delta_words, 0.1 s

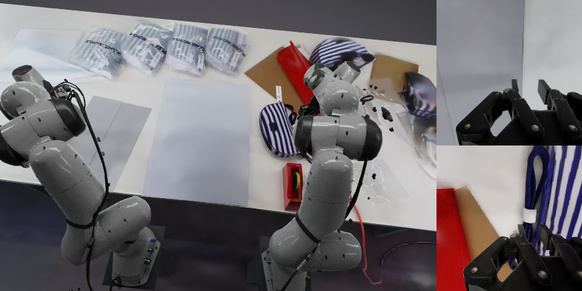R 443 1050 707, -30 95 -8, -92 -31 -25, 32. L -708 1060 668, -2 100 -3, -96 -1 27, 39. Camera 1126, 2 88 47, 100 -2 0

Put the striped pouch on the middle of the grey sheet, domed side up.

R right 0 L right 4 up 4 near 11 tipaway 2 ccw 1 tipright 1 open 1
